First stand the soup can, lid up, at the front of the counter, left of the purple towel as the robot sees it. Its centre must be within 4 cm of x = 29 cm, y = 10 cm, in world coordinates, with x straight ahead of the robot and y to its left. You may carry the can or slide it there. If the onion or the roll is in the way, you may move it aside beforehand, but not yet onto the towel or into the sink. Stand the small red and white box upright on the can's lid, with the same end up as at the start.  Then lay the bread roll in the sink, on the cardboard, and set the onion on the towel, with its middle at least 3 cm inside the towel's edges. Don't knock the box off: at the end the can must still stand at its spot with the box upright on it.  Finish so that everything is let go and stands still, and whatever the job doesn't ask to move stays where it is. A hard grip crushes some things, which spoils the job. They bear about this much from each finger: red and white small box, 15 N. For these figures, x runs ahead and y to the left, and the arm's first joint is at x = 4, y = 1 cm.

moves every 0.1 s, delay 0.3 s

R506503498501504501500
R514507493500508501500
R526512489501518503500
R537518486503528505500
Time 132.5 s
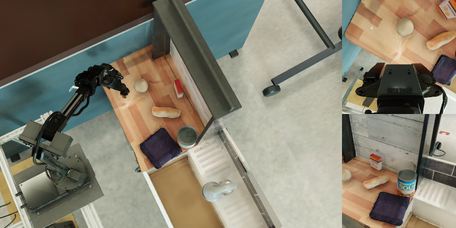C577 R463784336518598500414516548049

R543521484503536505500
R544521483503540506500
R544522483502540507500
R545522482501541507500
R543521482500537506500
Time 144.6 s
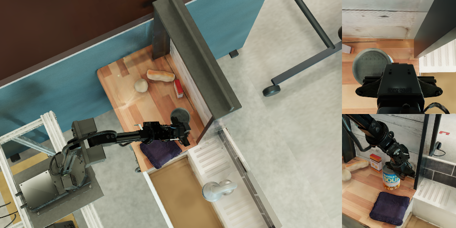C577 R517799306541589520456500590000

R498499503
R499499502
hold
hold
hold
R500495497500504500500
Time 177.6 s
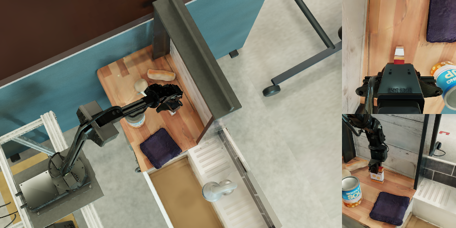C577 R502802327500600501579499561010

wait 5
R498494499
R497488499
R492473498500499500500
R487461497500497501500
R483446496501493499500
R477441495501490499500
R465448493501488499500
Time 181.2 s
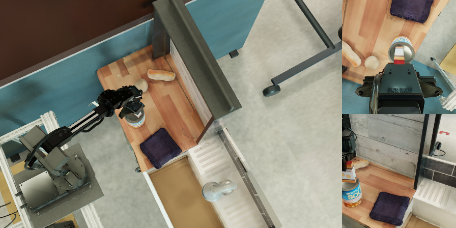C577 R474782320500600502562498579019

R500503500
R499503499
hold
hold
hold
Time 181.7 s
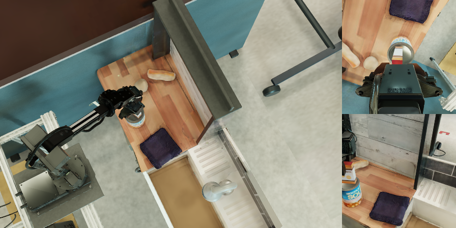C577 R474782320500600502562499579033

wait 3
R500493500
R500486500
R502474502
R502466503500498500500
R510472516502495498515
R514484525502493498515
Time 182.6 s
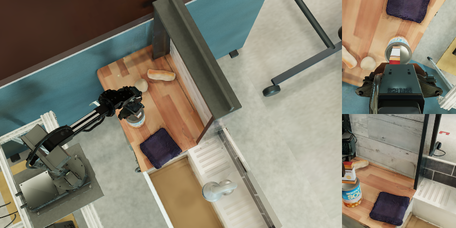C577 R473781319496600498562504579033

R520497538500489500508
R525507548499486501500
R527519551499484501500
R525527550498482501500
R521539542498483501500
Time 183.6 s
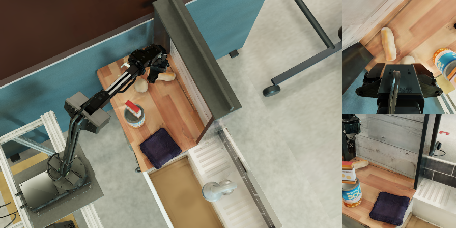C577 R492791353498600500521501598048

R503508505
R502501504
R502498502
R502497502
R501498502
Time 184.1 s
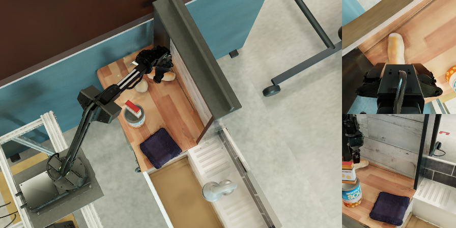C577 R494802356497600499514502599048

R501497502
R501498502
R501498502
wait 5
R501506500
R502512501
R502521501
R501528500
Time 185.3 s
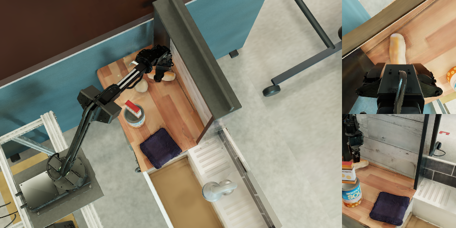C577 R494802357498600500514500599048

R501525499
R500519498
R500510499500500500492
R500504499500500500492
R500502498499501501484
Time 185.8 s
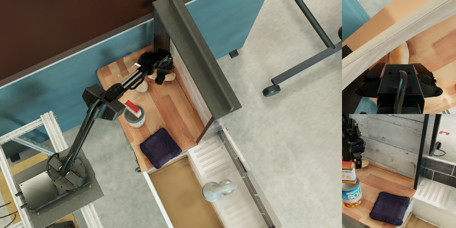C577 R495812358498600500514500599048

R500502498499501501484
R499502498499501501485
R499502498499500501488
R500502498499500501489
R500501499500500500492
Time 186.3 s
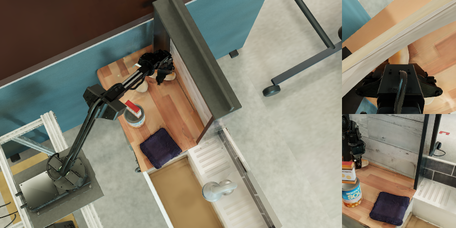C577 R495812358499600501514500599032

R500502499500500500492
R499494498
R500486499
R501481499
R501479497
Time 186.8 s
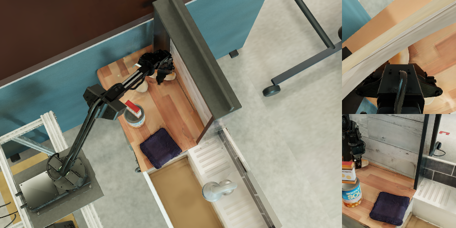C577 R495812358499600501514500599031

R502483498
R502489500
R501495499
R501496500
R501495500
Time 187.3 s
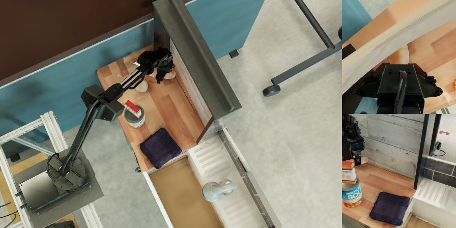C577 R495808358499600500513500599031

R501495499
R501497499
R500497501
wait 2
R501495494
R502490489
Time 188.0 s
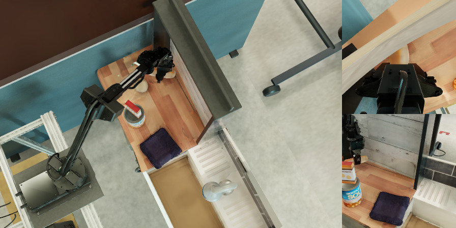C577 R495807358499600501513499599031

R505480476
R508471465
R512466452
R513465444
R514477438501503499490
R514488434501503499490
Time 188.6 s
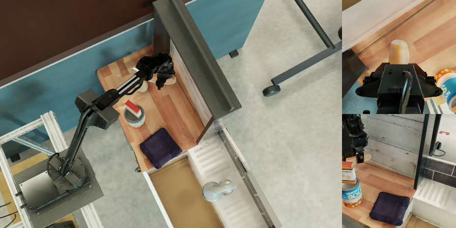C577 R496797345499600500510500599031

R513502432500504500490
R515510433501504499490
R514516433501504499490
R513517433500504499490
R512518433500504500490
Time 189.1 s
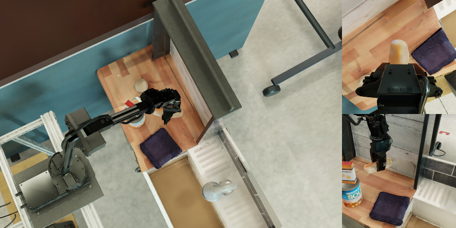C577 R502792313498600499509502600031

R512519434501505500490
R512522434501505500490
R511526434500505500490
R507541443500504501490
R506553454500504500490
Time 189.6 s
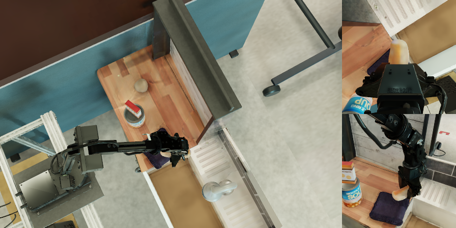C577 R508799282501600500508500600031

R502561472500504501490
R499563486500503502490
R499553495
R498543498
R500529499
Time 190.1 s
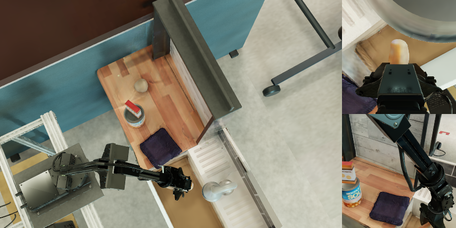C577 R510823263499600499511501599031

R500521499
R501511499500501499518
R502505500500501499518
R501503500500501499512
R502503499
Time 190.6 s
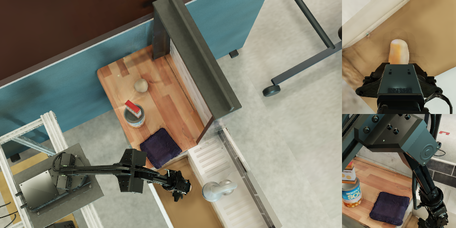C577 R509836263497600499512501599036

R502503499
R502503500
R501502500
hold
hold
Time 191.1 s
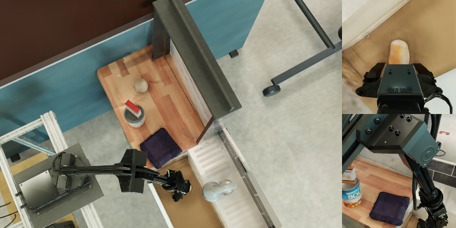C577 R509837263498600499512501599048

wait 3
R501493500
R500486500
R499469500500498500500
R500455500500496500500
R502441505500491500500
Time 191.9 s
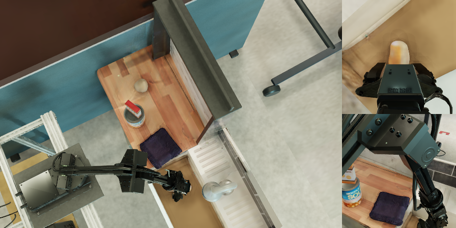C577 R510836263499600499512501599048

R502436508500487500500
R506442524500485499500
R509452537499484499500
R505467555499481500500
R503475564500480499500
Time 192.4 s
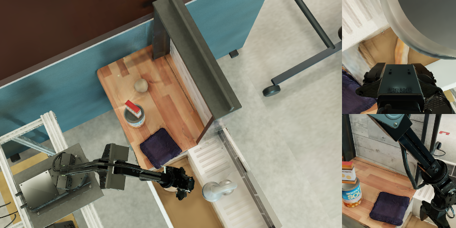C577 R512811266499600501500499600048

R493481566500479500500
R485484566499479499500
R479486564499478500500
R476488564500478500500
R474488563500479500500
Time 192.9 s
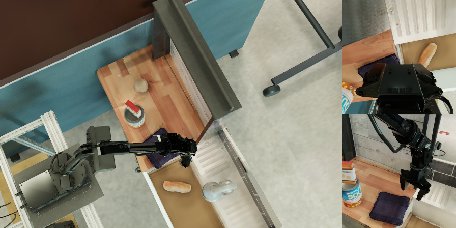C577 R511800294498600500467499594048

R473488563499479500500
R469489561499479500500
R465492560499480500500
R457496552499482500500
R451500545499483500500
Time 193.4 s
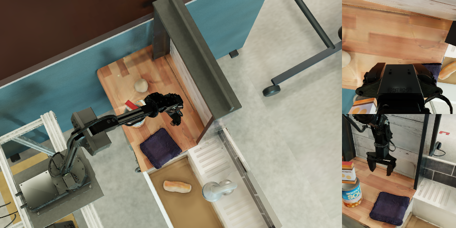C577 R500795325499600501436499577048

R455506533499487500500
R462511524499490500500
R476514514499493500500
R486518505498495500500
R493512500498497500500
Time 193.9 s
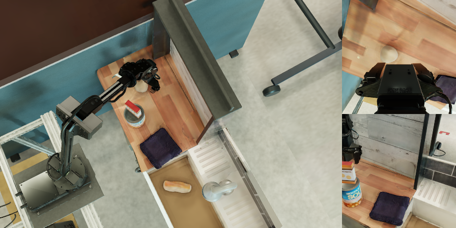C577 R482794346500600503419499559048

R496505498
R497501499
R498501498
R498501498
R498501499
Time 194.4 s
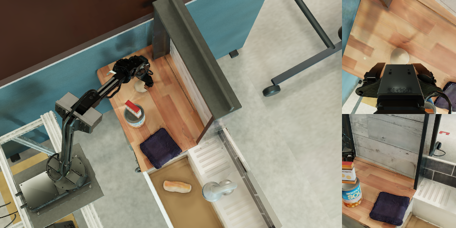C577 R479798348500600502417499556048

hold
hold
hold
hold
R501509500
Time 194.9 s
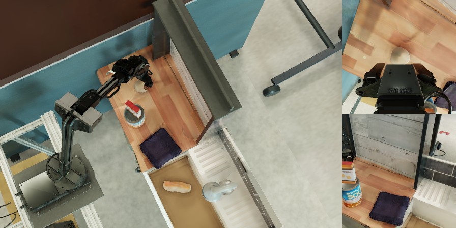C577 R478799348500600501416500555048

R501517500
R500527498
R499531497
R499526497
R500521498
R500512499499501501492
R499505499499501501492
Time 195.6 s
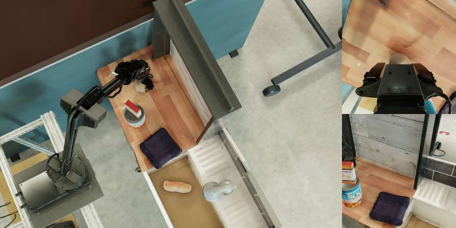C577 R478809348501600501417500555048

R500500500500500500486
R501500500500500500487
R501500500500501500488
R501501500500501500492
R500501500500500501492
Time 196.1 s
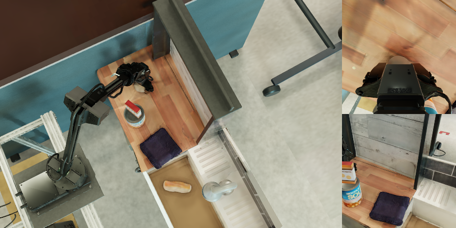C577 R478812348500600500417500555043

R501493500500500500492
R501486499
R502480500
R503479499
R503484500
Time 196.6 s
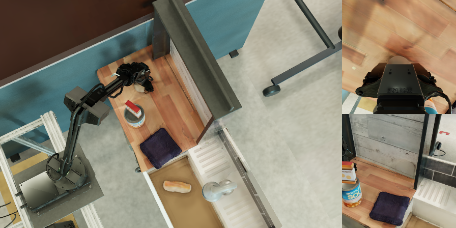C577 R478812347500600500417500555042

R502492499
R501496499
R501496500
R501496499
R501496499
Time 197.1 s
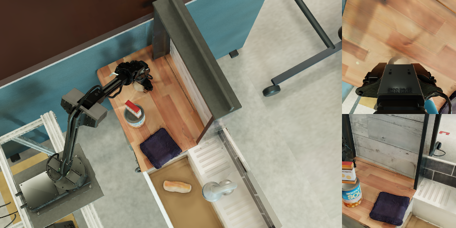C577 R478808347500600499417500555042

R501497500
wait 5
R502493498
R504486498500501500490
R517483494501503500490
R528483488501504500490
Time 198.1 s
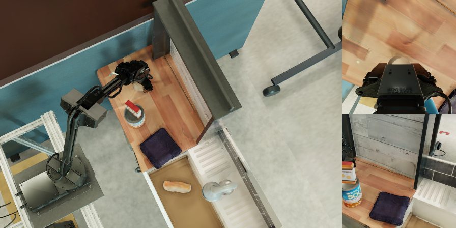C577 R478807347499600498417500555042

R539490474501507500490
R545497462501509499490
R539503448501510500490
R531506441501511500490
R522508436501511499490
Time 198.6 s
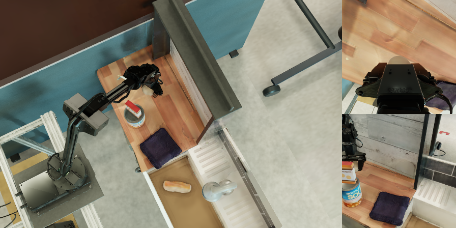C577 R491801337499600498420501560042

R515509435501511499490
R501508438501510500490
R490508442501509500490
R487511457501506499490
R488514471501504499490
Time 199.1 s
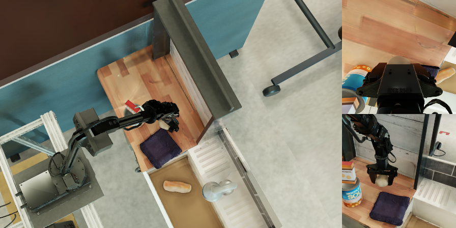C577 R500804307499600498429501571042

R492514485
R496513493
R499509498500501500514
R500505499500501500507
R500504499500501500505
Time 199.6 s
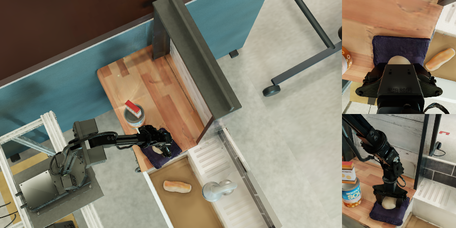C577 R495809294501600499433501574042

R500503499
R500503499
R500504500
R500503500
hold
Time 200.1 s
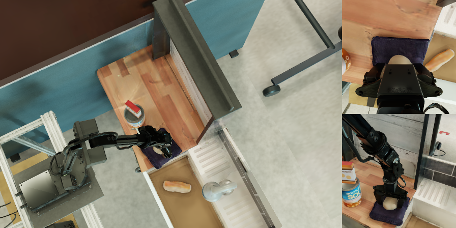C577 R495809294501600499433502574048

hold
hold
R498494497
R495488495
R490475490
R487463487
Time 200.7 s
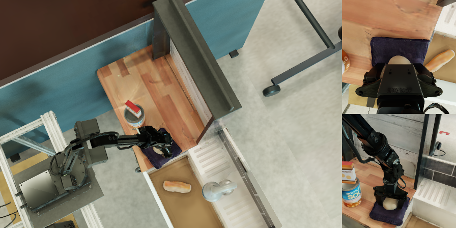C577 R495810293500600499433501574048

R485457486
R484457485
R488468488
R493478493
R496488497
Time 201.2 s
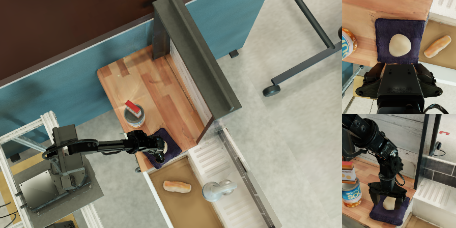C577 R487795288499600499435500576048

R498494498
R498497499
R498498499
R499498499
R499498499
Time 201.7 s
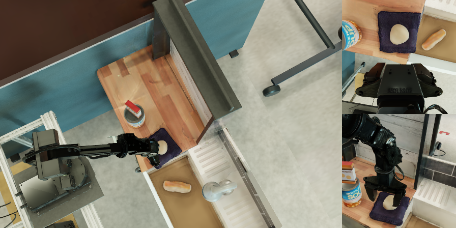C577 R486790286501600500435500576048

hold
hold
hold
hold
hold
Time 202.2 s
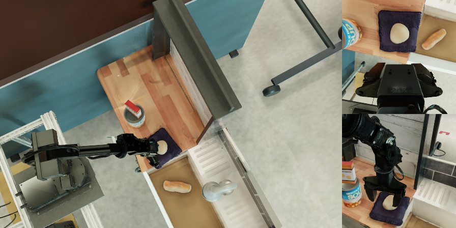C577 R486789286500600500435500576048

hold
hold
hold
hold
hold
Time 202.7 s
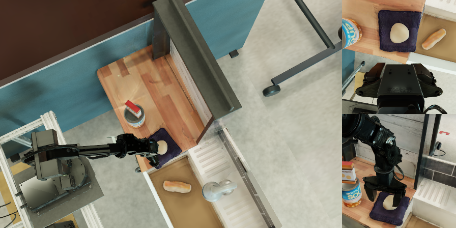C577 R486789286500600500435500576048

hold
hold
hold
hold
hold
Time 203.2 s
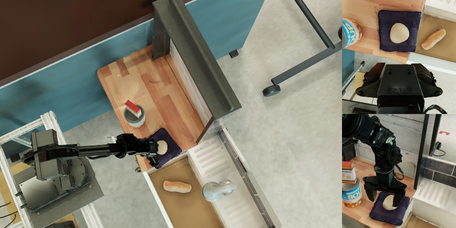C577 R486789286500600500435500576048

done
